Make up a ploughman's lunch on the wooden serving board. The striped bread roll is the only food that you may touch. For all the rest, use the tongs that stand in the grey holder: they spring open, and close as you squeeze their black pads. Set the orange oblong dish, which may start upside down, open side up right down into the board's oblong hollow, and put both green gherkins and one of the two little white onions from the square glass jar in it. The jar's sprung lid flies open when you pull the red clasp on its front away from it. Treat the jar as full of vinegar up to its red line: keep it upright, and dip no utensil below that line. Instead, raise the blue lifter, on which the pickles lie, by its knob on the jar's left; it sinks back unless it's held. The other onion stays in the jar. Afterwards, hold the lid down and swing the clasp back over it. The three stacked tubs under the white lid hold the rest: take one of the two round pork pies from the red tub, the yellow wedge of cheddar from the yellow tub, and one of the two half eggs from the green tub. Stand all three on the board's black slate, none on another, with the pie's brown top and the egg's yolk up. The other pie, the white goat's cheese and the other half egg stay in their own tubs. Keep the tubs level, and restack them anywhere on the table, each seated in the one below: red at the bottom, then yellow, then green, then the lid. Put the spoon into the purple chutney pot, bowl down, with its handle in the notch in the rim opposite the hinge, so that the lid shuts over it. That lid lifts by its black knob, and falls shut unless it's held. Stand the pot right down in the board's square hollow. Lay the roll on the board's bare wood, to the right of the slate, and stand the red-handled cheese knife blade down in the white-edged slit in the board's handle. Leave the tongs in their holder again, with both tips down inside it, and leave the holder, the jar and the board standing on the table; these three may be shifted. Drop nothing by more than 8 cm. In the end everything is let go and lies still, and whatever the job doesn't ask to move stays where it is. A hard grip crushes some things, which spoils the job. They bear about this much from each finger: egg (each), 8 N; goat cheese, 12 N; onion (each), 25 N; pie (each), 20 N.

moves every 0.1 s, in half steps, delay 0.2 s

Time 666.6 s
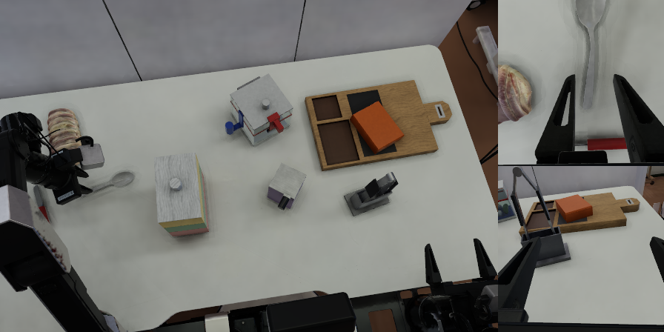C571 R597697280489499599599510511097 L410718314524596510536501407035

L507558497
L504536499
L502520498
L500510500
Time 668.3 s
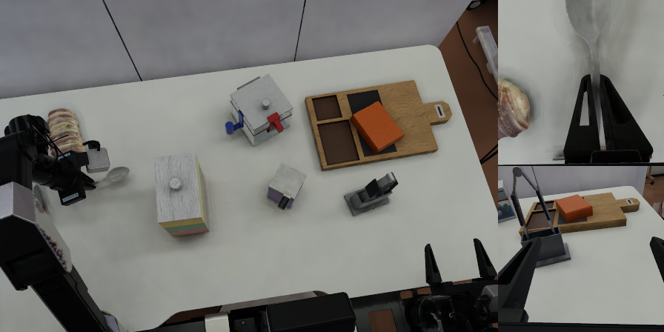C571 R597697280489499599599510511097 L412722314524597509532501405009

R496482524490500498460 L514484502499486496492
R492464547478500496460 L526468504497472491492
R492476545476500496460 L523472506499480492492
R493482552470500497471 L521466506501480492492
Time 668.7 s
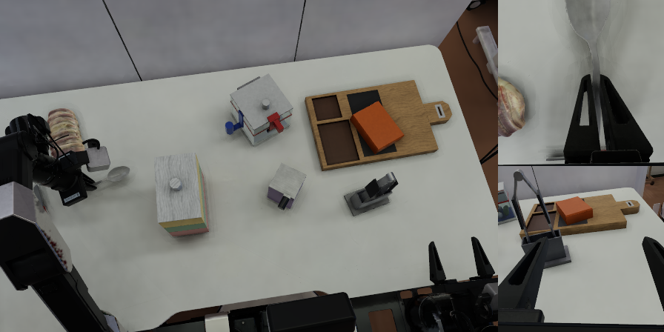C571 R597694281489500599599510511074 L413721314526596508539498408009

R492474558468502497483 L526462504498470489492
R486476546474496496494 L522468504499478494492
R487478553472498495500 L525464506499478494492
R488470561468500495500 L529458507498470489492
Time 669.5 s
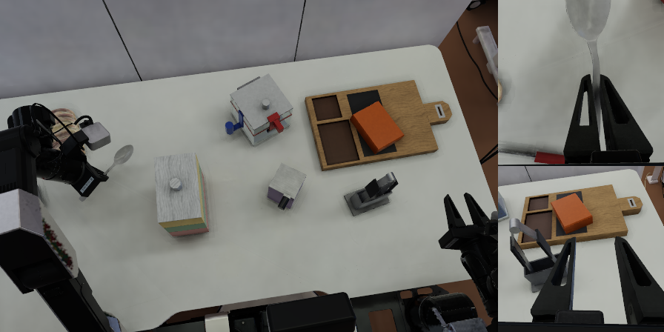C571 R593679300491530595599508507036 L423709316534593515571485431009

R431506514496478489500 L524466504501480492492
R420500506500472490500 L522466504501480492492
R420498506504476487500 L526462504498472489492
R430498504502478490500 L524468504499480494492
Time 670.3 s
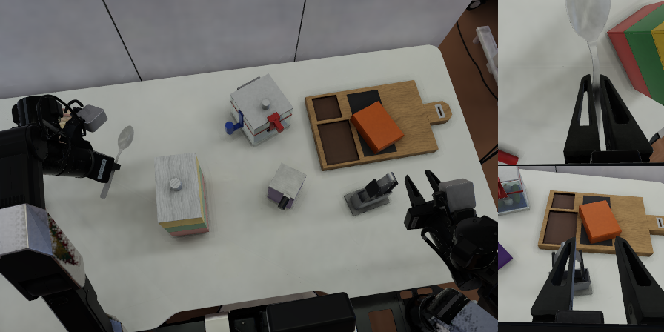C571 R574675307481534592597493523036 L433697317538589524589472464009

R426500504507480485500 L528462505498472489492
R437500501504482489500 L526468504501480492492
R435504501502482486500 L526470502501480494492
R426500504505480485500 L532466505498472489492
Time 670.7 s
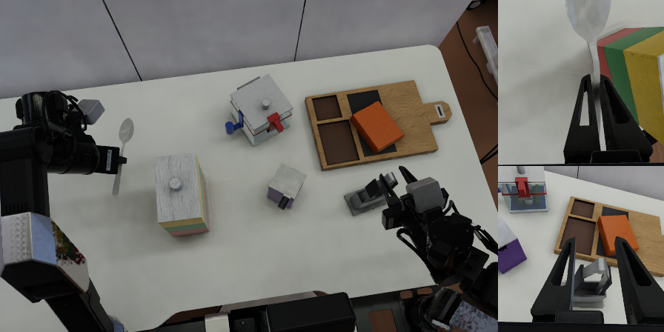C571 R562674308472533590593484534036 L437691318539588528592466481009

R438502504504484489500 L525474506501482492492
R437506503504484487500 L527474507501482492492
R428502504505482485500 L533472508498472489492
R440500504504486489500 L528478505501480494492
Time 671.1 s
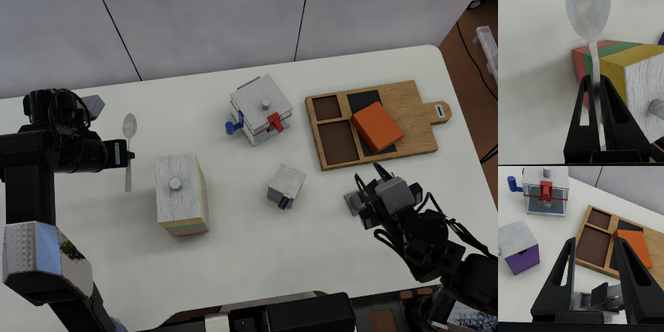C571 R551674308465532588587476543036 L442687319539586533591460497009

R438504504504484487500 L529478507503480492492
R428504504505480485500 L535476508498472487492
R440504504504486490500 L532482505499482492492
R437506503504486489500 L533486508499482492492
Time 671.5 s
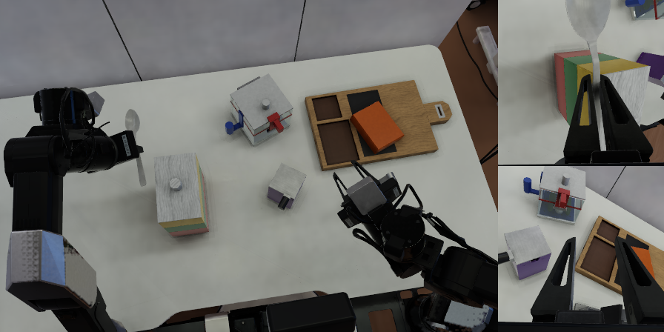C571 R540673309459532586580466550036 L448683321538584538587454515009

R426504504505482483500 L539484511498472487492
R438502504504484489500 L534486506501482492492
R437506503504484489500 L537490506501482492492
R430506504505482485500 L543490509498472486492
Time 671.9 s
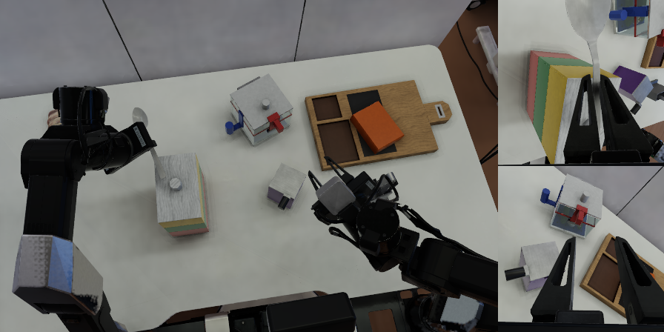C571 R529672310453531583571459556036 L455681322538583542580448530009

R441504502504486489500 L537492506500482490492
R438508504502484486500 L539496507500482490492
R429506502505480485500 L547496512498474486492
R440502504504486490500 L539496507500484490492
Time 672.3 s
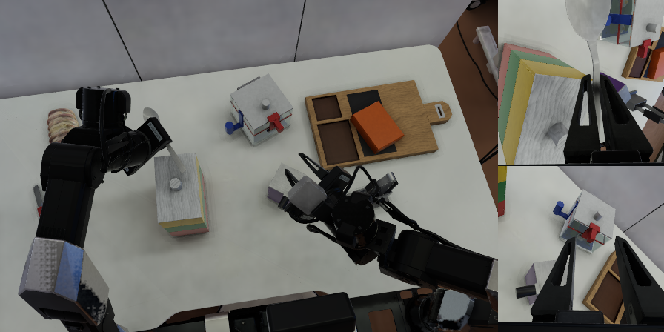C571 R518671310447532579562451561036 L461680324537581546570443543009

R442510504504488489500 L537496506500484490492
R442510506504486487500 L537496508500478488492
R442508506504486489500 L539498507500482490492
R463512504501492492500 L526496502501492494492
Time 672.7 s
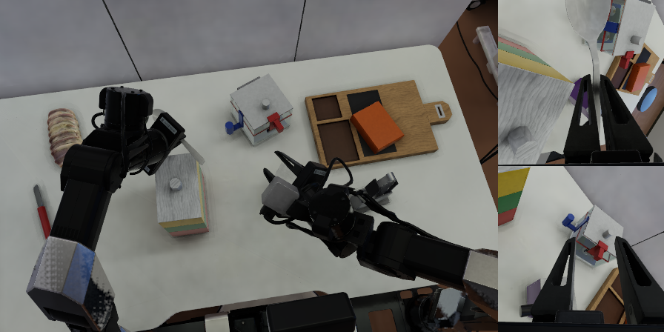C571 R508670311442533575552444565036 L469681326535579550557439555009

R469512505499494494500 L519496505501492496492
R471510505501494494500 L517498507499488494492
R470506507501494496500 L521498506501490494492
R475510506501494496500 L517498507501492496492
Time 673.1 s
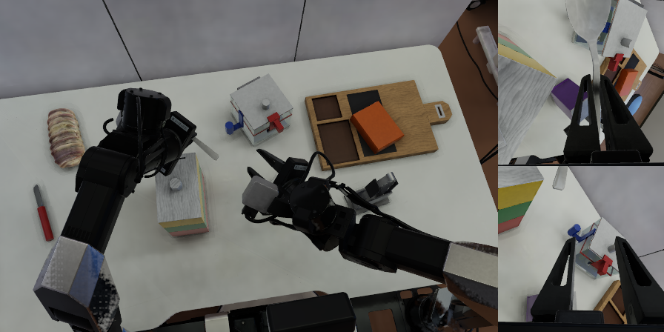C571 R501671312440535572546441567036 L473680327534578553549437561009

R479508506 L515500505501494496492
R481506505501496496500 L513502504499494496492
R481506505 L513500504501494496492
R481506505501496496500 L513500504501494496492
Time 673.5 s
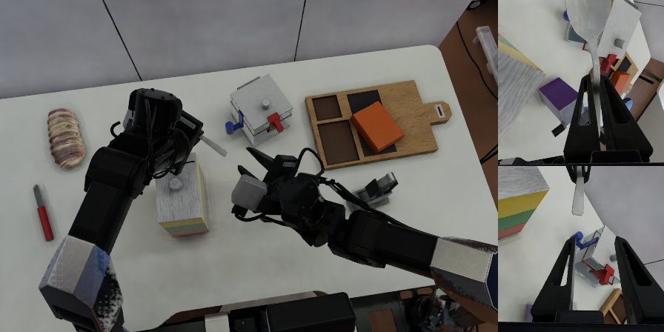C571 R497672313438535570542440568036 L476680328534577554543436563009

R485506504 L510498504
R491506503 L504500503
R496504501
hold
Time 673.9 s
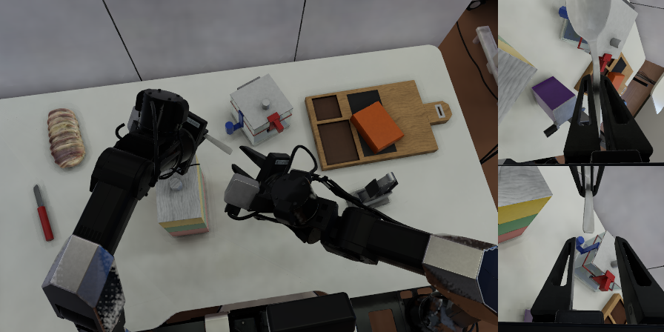C571 R494672314438536569540439568036 L478680328534576556540435565009

hold
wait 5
R488508512
R476514522
R473522528500502498500
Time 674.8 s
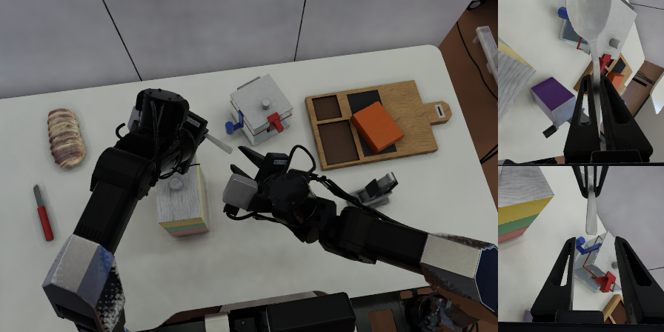C571 R494672314437536569540439568036 L478680329534576556540435564009

R481520519
R485518516
R487512516
R487508516
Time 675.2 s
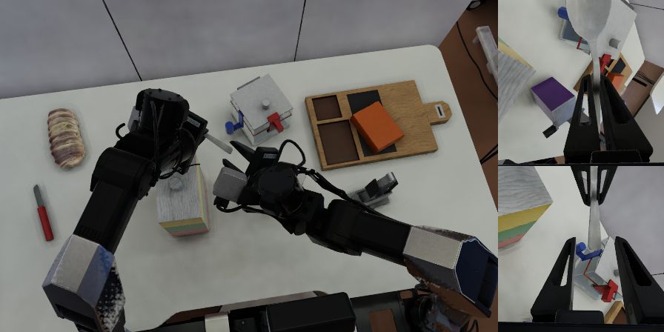C571 R490675317438537569539438568036 L478680329534576556540435565009

R487510514
R490510512
R490510512
R489508514
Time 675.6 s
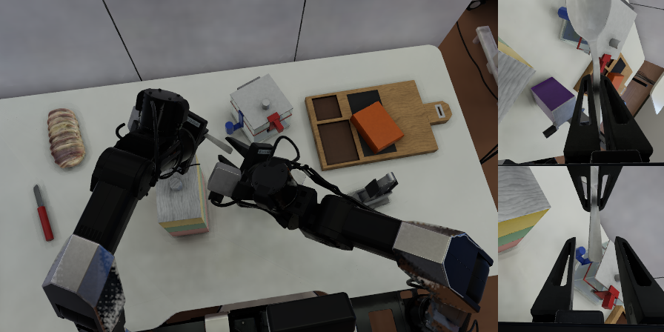C571 R488676320438537569539438568036 L478680329534576556540435565009

R492506511
R495504505
hold
R500500500500500500464
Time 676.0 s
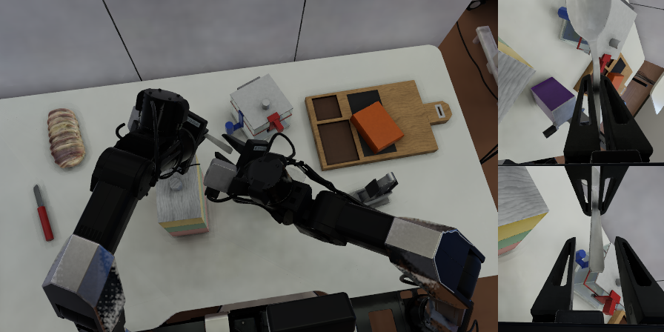C571 R486677322438537569539438568036 L478680329534576556540435565009

R500500500502500500464
R500500500502500500478
R500500500500500500490
R500500500500500500490
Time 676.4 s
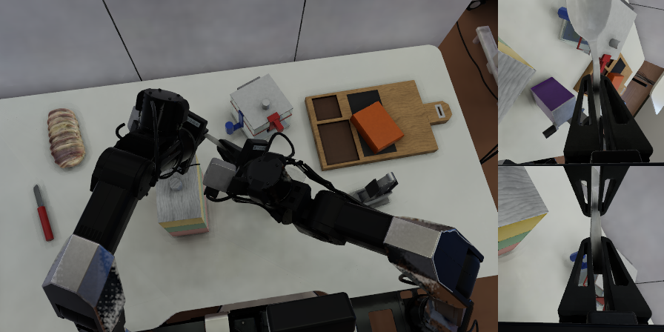C571 R486677322438536570540438568011 L478680329534576556540435565009

R500500500500500500490
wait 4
L500500500500500500525
L500500500498500500525
L500500500498500500519
hold
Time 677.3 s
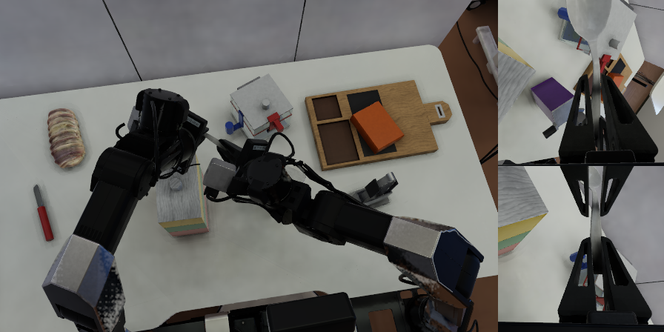C571 R486677322438536570540438568011 L478680329534576556540435565022

hold
hold
hold
L491476482
L481454466
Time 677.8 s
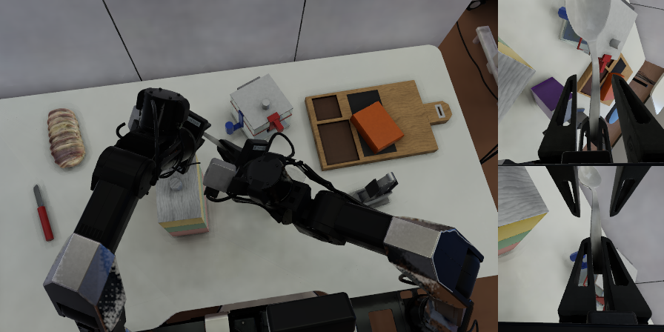C571 R486677322438537570539438568011 L479680329534576555540435565033

L475436459
L480446472
R522484492492502501490 L499470471513510508500
R541470485486504500490 L516492464515522519500
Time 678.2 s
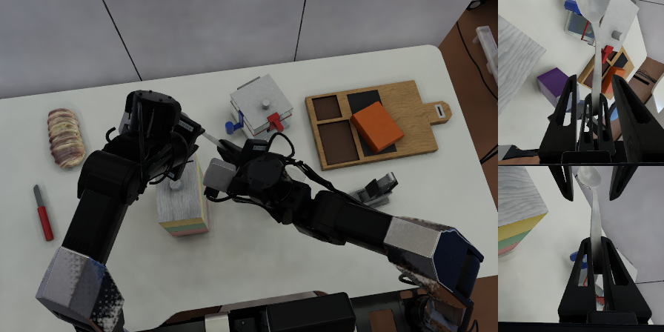C571 R486677322438537570539438568011 L476674323534577554540436566033

R556450481484504501490 L531510459514528523509
R562436480485504504490 L539514464519528521509
R567440479483504503490 L540522468518528523505
R567448479483504503490 L538526466516530523500
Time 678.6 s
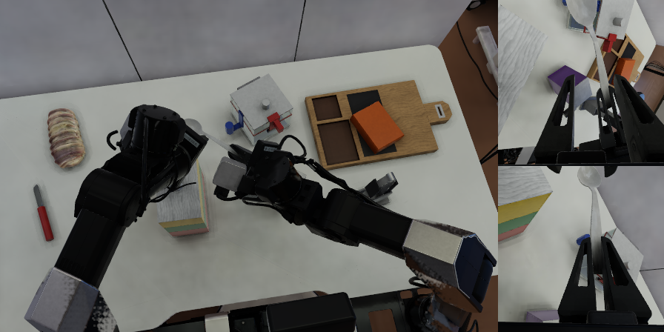C571 R492676319440546566538444574011 L479673318532576557556436553039

R568458479484506501490 L540524468516530523500
R572464480482506501490 L538524468516528523500
R573470478482506501490 L540522468516528523500
R572472480482506501490 L540524468516530523500
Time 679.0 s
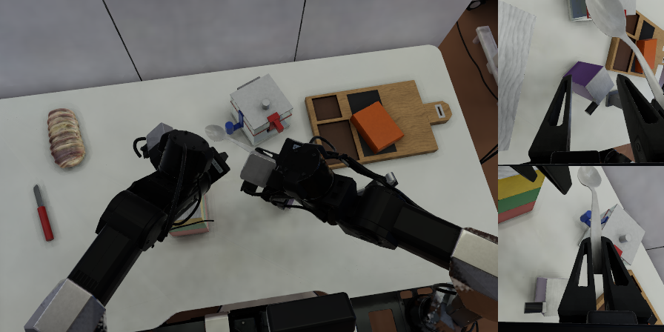C571 R504670314443556560539454580011 L486678313531574560575442533041

R573478478482506501490 L540524468517530521500
R573482478479506503490 L538524468517530521500
R575486478480506501490 L538524468518530523500
R576486481482508501490 L540522468518528523500
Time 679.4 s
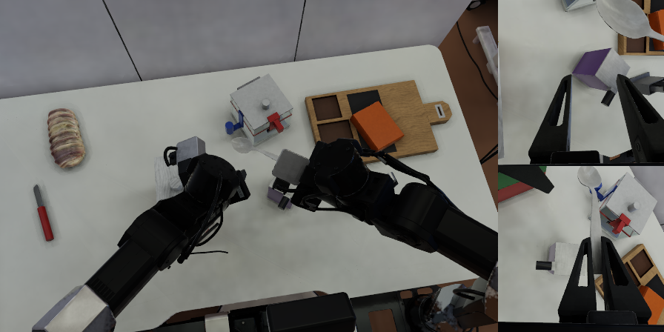C571 R517668309445565552540466585011 L493683307531572561588453511041

R574488480482508501490 L540524468516528523500
R575490478482508501490 L540524470516530523500
R574496480480508499490 L540524470516530523500
R574500480482508499490 L540526470517528521500
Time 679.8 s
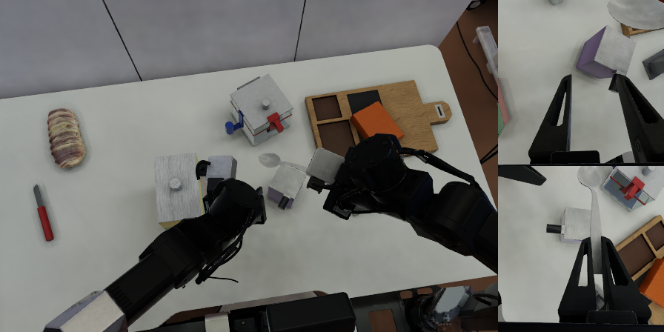C571 R529669304447573543541478588011 L501688302532570564594469488041

R548498492490506500490 L526516480510516512500
R544500491492506501490 L521518481508516514500
R543506487488504500490 L523516484509518516500
R547510486488504498490 L526518480510518514500
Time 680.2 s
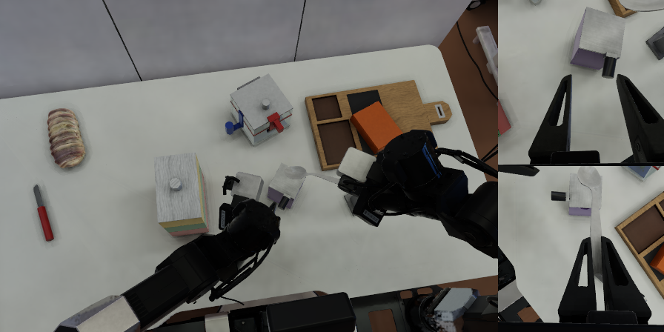C571 R540669301449578536544488589011 L507691298533568565594482471041

R531504495494504499490 L516514489507510509500
R525504496496504499490 L513514496505508507500
R523506494494504499490 L514516500505508507500
R524506492494504499490 L514518498505508507500
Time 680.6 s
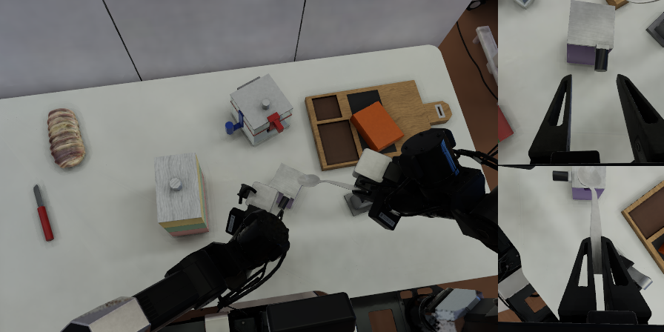C571 R546671299450581531545494589011 L510694295534567566592491461041

R521504494 L513518498503506507500
R519504495496502499490 L510514500503506505500
R517504495 L510512500505506505500
R517504495496502499490 L510514500503506505500
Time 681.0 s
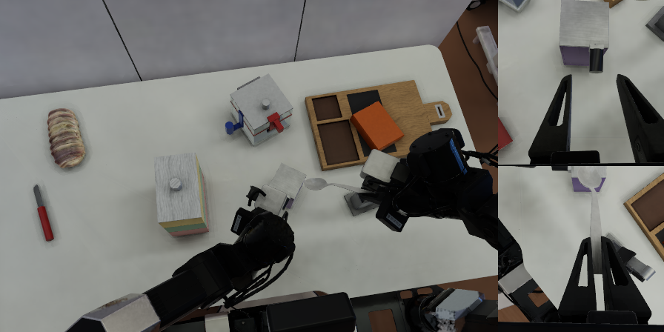C571 R549672297451582529546497589011 L513697295535567566590496457041

R515504494 L511512498503504505500
R511500498 L506508499
R506500499 L502504498
hold
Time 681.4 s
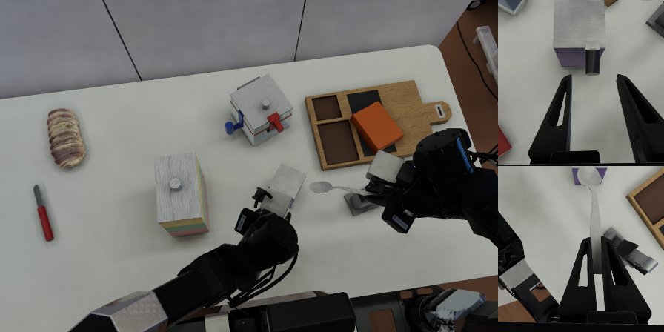C571 R552673297452583527546498589011 L515699295535567566589499454041

hold
hold
hold
L506516511
L512532522
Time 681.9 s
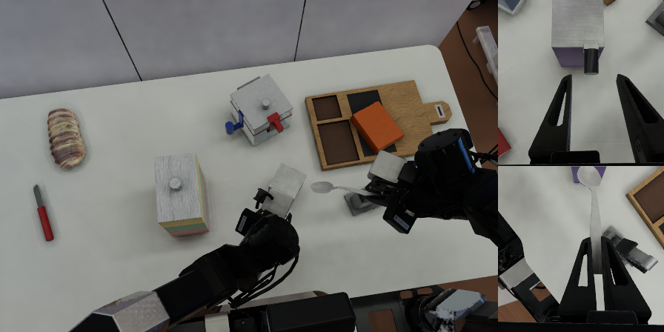C571 R552673297452583527547498588011 L515699295535566566589499454041

L513546529
L511548532
L508532524
L504518515
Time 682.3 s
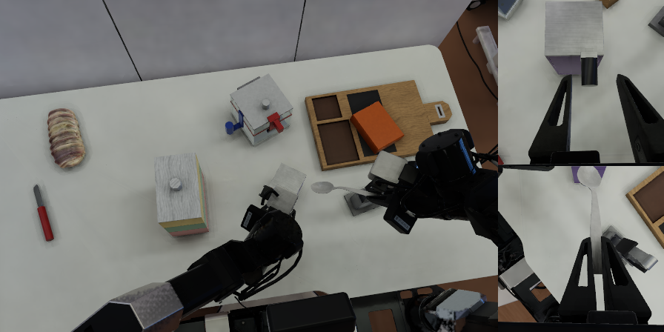C571 R552673297452583527547498588011 L518704299536566566588500453041

L501506506500500500460
L499502504500500500460
L498502502498500500473
L498502502498500500486
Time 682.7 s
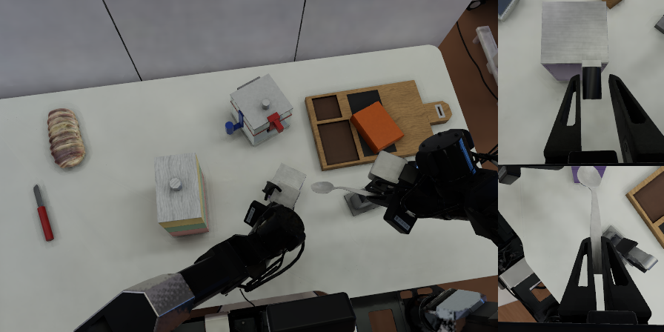C571 R552673297452583527547498588011 L519707301535566566588500453021

L500502502500500500486
L500502502500500500486
L498492502492500488490
L495484503486500475490
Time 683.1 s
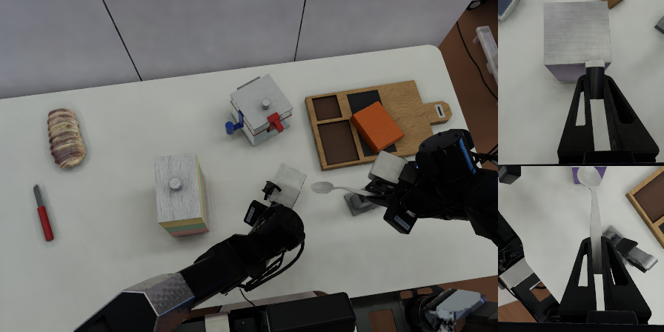C571 R552673297452583527547498588011 L518707301535566566588500453015

L491476505483498469490
L487470504485498467490
L485466507485496467490
L482468509485496467490
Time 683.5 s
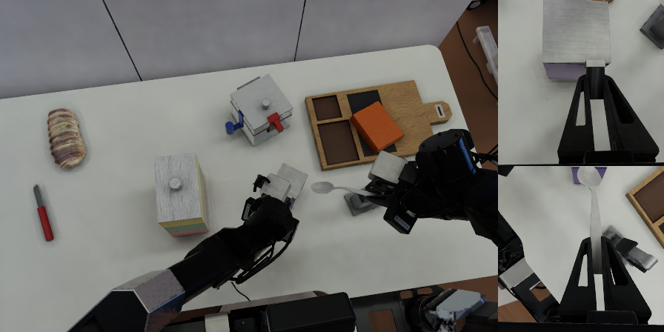C571 R552673297452583527547498588011 L518706301546566559586481453015

L480474511485496467490
L478476512487496467490
R481516507493504503490 L478478512489496472490
R465530514489506504490 L478482512490496476490
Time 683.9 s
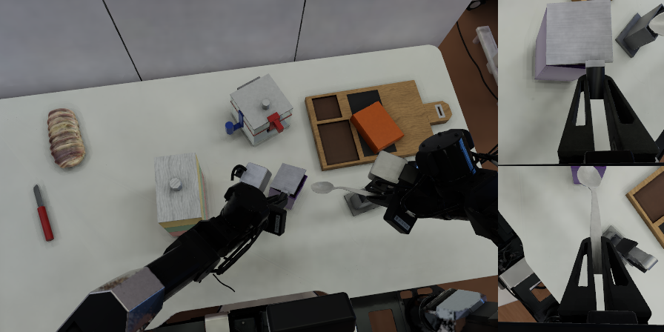C571 R552673297452583527547498588011 L517701302561561551579457457015

R461536516489506502490 L482486511491496480490
R472528509492502499490 L486490508496496489490
R476522508 L491492505
R476518512496502499490 L495492503
